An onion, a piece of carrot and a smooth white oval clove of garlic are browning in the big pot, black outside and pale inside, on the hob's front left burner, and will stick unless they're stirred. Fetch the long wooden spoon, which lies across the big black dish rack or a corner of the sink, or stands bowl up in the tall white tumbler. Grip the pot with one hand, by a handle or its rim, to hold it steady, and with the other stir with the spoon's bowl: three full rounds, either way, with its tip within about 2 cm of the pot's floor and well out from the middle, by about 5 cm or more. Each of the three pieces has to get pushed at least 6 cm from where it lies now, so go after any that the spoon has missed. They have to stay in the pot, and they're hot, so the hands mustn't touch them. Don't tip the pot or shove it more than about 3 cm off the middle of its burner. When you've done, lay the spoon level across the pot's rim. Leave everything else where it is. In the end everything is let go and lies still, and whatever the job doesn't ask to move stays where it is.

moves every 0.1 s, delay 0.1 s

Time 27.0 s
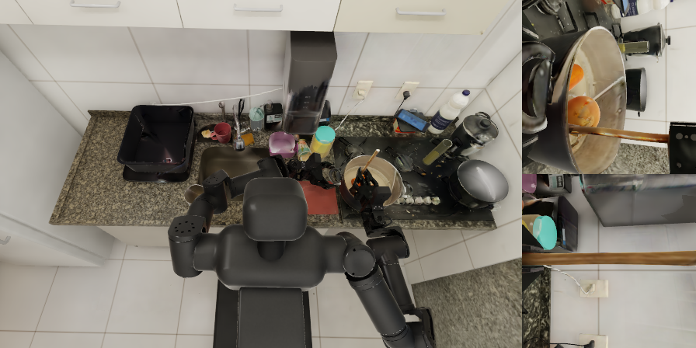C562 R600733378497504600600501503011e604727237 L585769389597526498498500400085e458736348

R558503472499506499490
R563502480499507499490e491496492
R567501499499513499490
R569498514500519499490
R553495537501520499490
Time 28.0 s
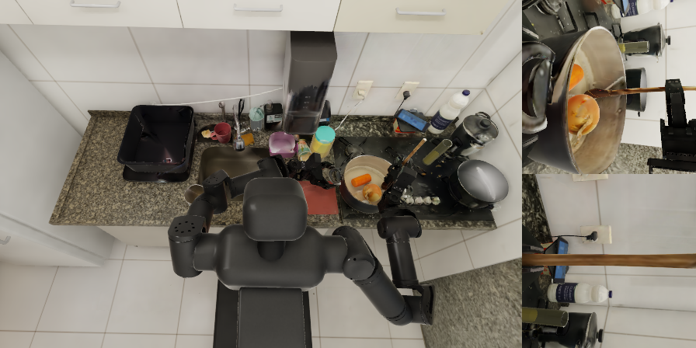C562 R645735394553506584585499447011e613738260 L585769389597526498498500400085e458736348

R469494541502518501490
R462495528502513501490
R459498511501508501490
R458499500501505500490
R459499492
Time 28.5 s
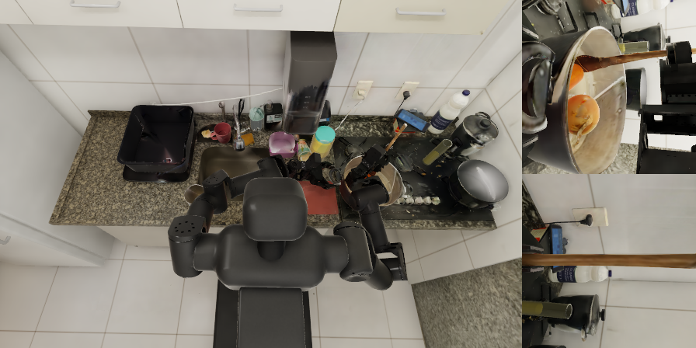C562 R630734406575505566566500425011e607751288 L585769389597526498498500400085e458736348

R460501489
R468501483e479513489
R474503479e477513483
R484504476
R492502476
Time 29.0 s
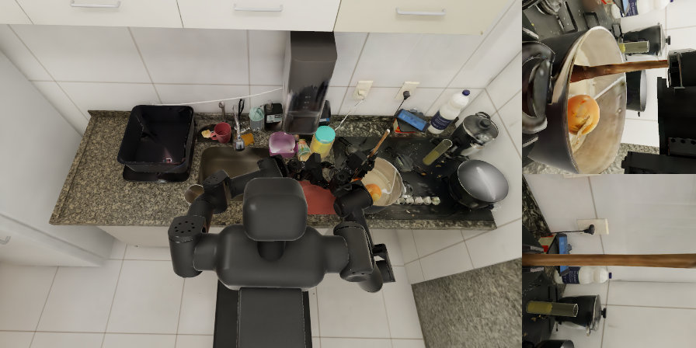C562 R614733399575504566566500425011e599756285 L585769389597526498498500400085e458736348

R514502491499497500490
R535500505499494500490e507494485
R548498503500494499490e510491480
R549500496500494500490
R531501484499494499490
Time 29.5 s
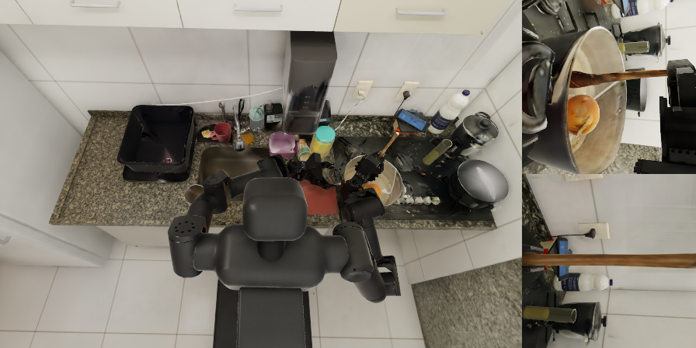C562 R624734397567505574574501433011e601753275 L585769389597526498498500400085e458736348

R513500475499495499490
R496501470499495500490
R492501468500496500490
R488502468500495500490
R488503468499496499490
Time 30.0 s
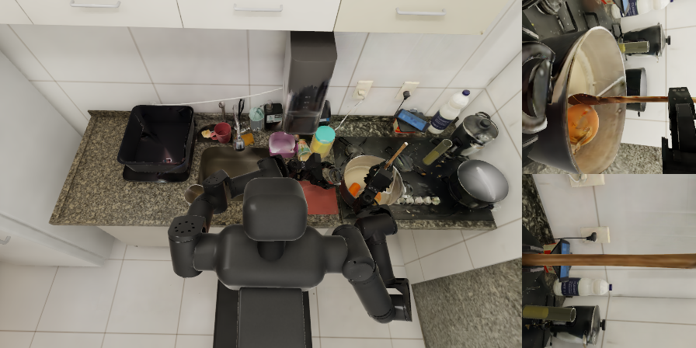C562 R626733386559505581581501441011e603746257 L585769389597526498498500400085e458736348

R495501484499492499490
R502500500499488500490
R509491510499479499490
R511485514499471499490
R516479513500470498490e524476498
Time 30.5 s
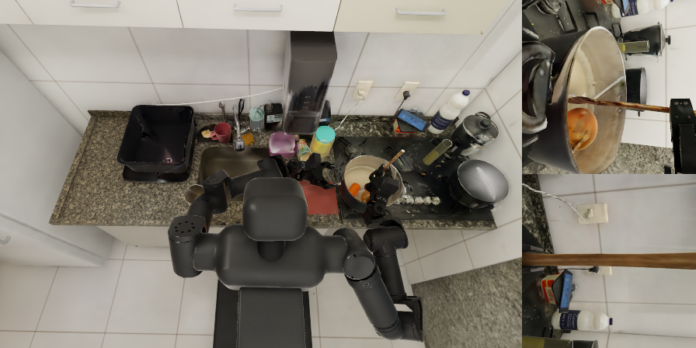C562 R622732384533506594594502467011e605737246 L585769389597526498498500400085e458736348

R517478512500470498490e525480508
R515480509501475498490
R513483507501480498490
R508491504500490499490
R507495502
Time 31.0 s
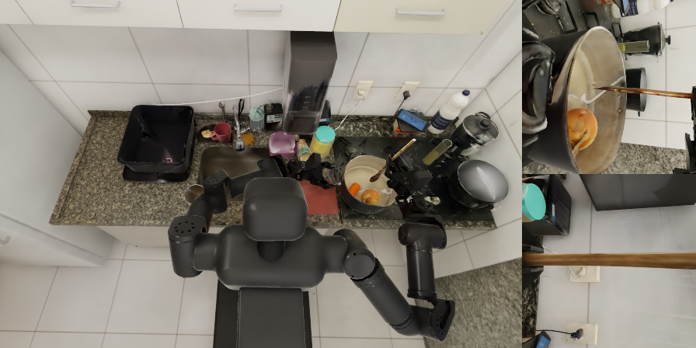C562 R626724390486505599599500514011e616727249 L585769389597526498498500400085e458736348

R502498500
R502499500
R502499500
R502499500
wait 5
R499487500 L500500500500500500523
R499474500500499499490 L500500500500500500523
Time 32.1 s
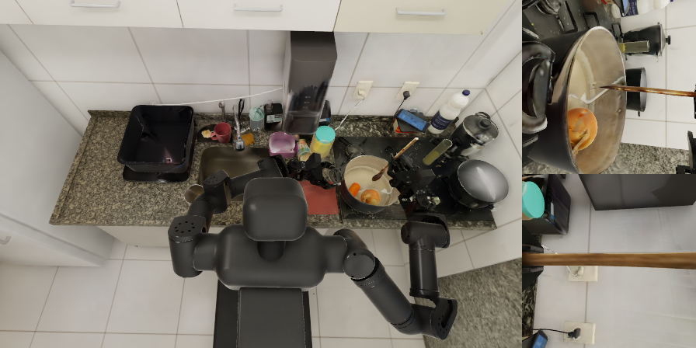C562 R627723390486506599599500514011e617726250 L585769389597526498498500400086e458736348

R494467500499495491490 L500500500499500500521
R491471499498493486490 L500501499499501500508
R487483498497489479490 L497500499
R485495498496487474490 L496499500
R486504498495486472490 L488496501
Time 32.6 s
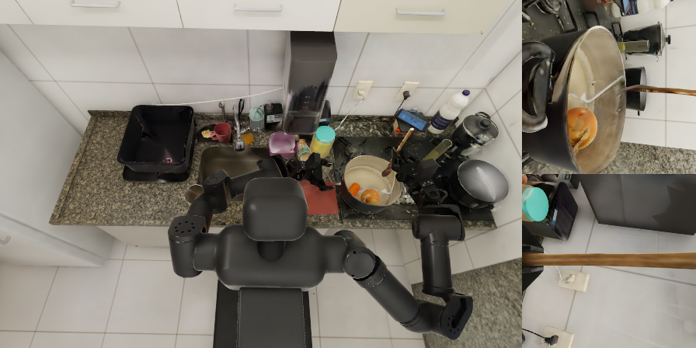C562 R623711390476513596594478526011e622719252 L585769389597525498498500400108e457736348

R487507498494486473490 L482494501
R490513497494486474490 L471489502
R491517497494486473490 L464486501
R494525496492486474490 L460485502
R495528496492486476490 L462484501
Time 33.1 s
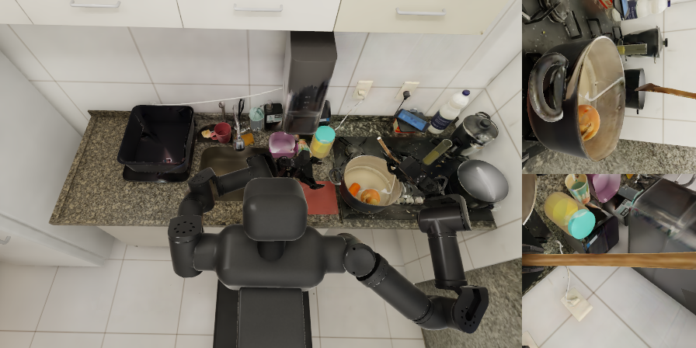C562 R617718388464540584559439554011e628708255 L570764389597526498498499400108e443735349

R498533496491486476490 L469487501
R498536495490485475490 L475489501
R498536494490485476490 L487494499
R500536494490486477490 L495498500
R501537493490485476490
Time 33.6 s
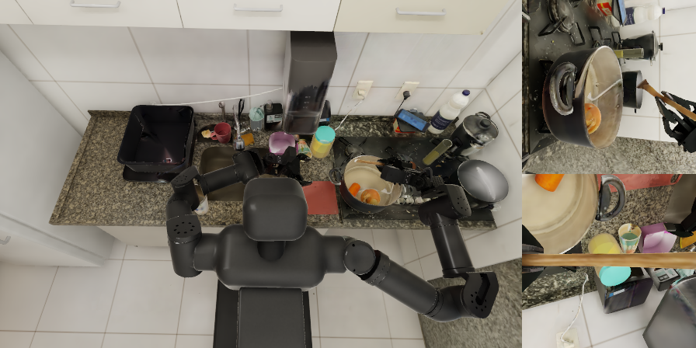C562 R616733386467565569517432572011e633701261 L560760390597526498498500400108e432732349

R501537493489484476490
R501537493489484476490
R502536493490484477490
R501536493491487481490
R501537493491489484490
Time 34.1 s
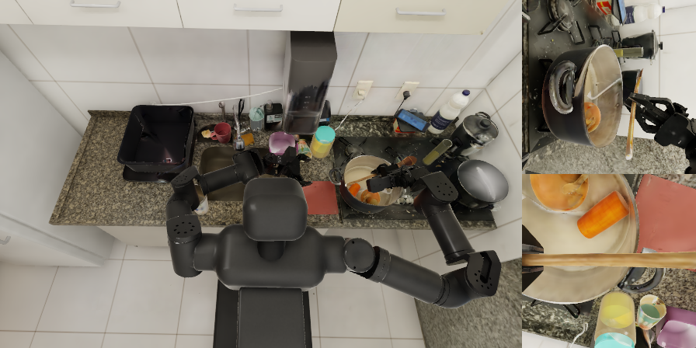C562 R618750383484585550469448580011e636696270 L560760390597525498498500400108e432732349

R499533493494493491490
R499527495497497497490
R500520496
R499515497
R499509497
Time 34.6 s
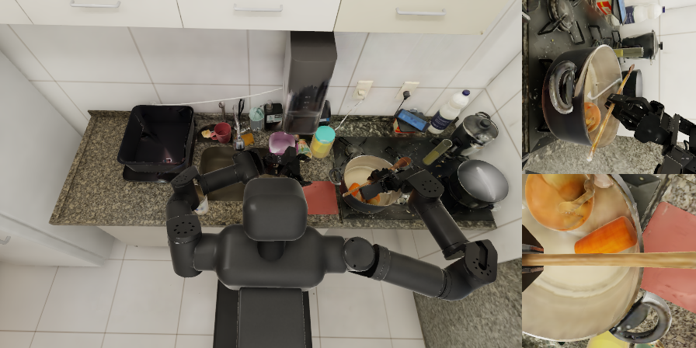C562 R618762382491589544457456579011e637695275 L560760390597525497498500400108e432732349

R499506497
R500504497
R500504497
R500504497
R499504497
R499503498
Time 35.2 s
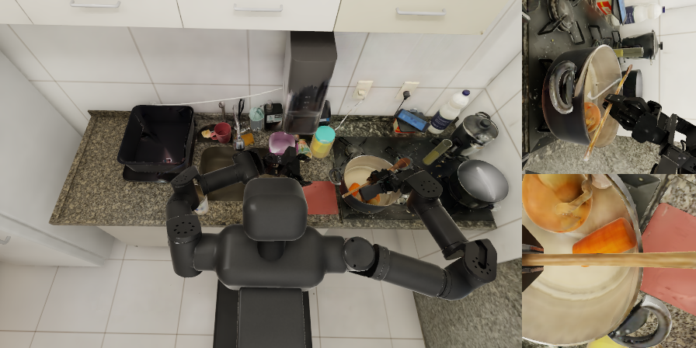C562 R618763382491590544457457579011e637695275 L560760390597525498498500400108e432732349

R500502499
hold
hold
hold
R500500499499501500520
R500500499499501500520
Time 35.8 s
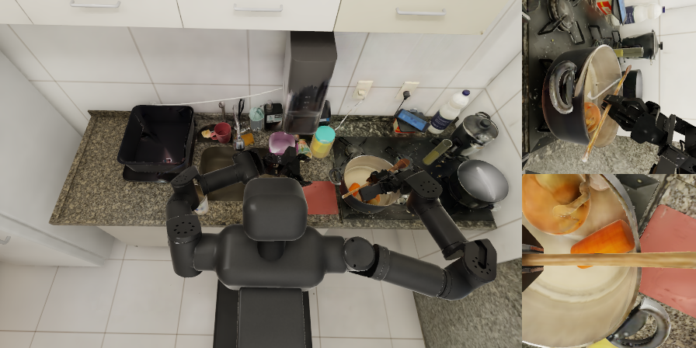C562 R618764381491590543458458580013e637695274 L560760390597525497498500400108e432732349

R501489495500500500520
R504479491500500500508
R514463490501500500513
R522455490501500500511
R533454493502501499518
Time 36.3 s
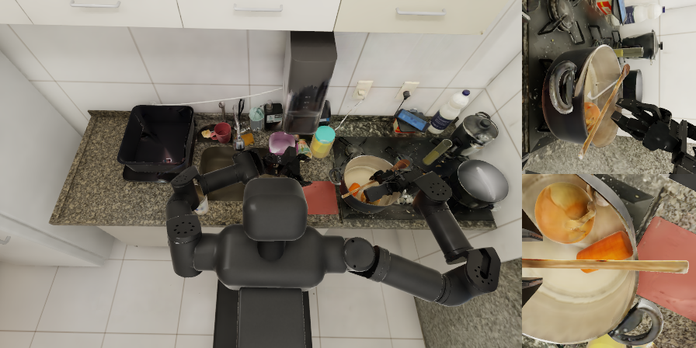C562 R620755376490591541457459580038e636695271 L560760390597525497498500400108e432732349

R536456495502501499513
R532463496502502500515
R526469497502502500509
R514482499501501500505
R506491501
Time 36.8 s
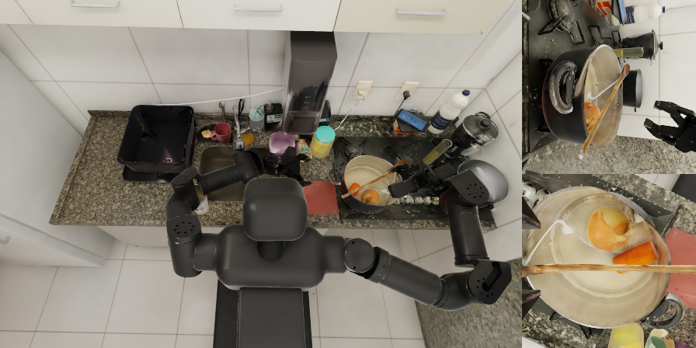C562 R634739373490590542458458580060e636695268 L560760390597525497498500400108e432732349

R501497501
R501497501
R501497501
R501497501
R500497501
hold
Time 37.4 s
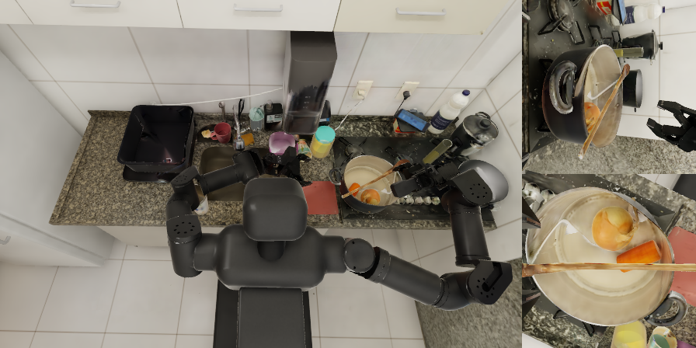C562 R635738374491590542458458580060e636695268 L560760390597525497498500400108e432732349

hold
hold
hold
hold
hold
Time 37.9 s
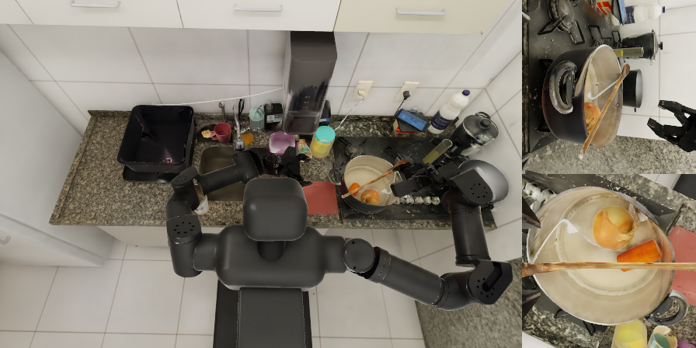C562 R635738374491590543458458580060e636695268 L560760390597525497498500400108e432732349

hold
hold
hold
hold
hold
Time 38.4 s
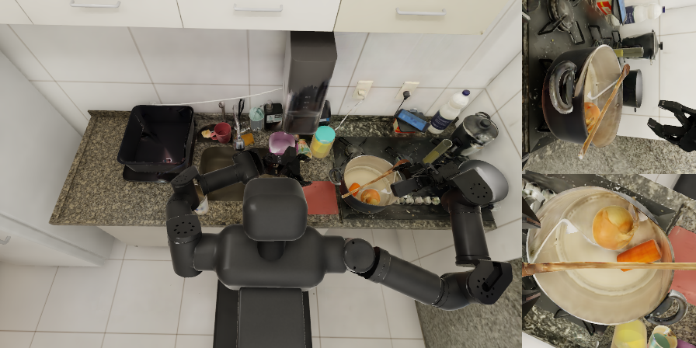C562 R635737374491590543458458580060e636695268 L560760390597525497498500400108e432732349

hold
hold
hold
hold
hold
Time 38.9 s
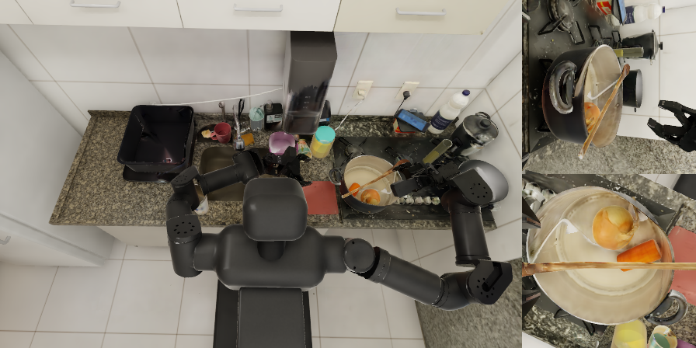C562 R635737374491590543458458580060e636695268 L560760390597525497498500400108e432732349

done
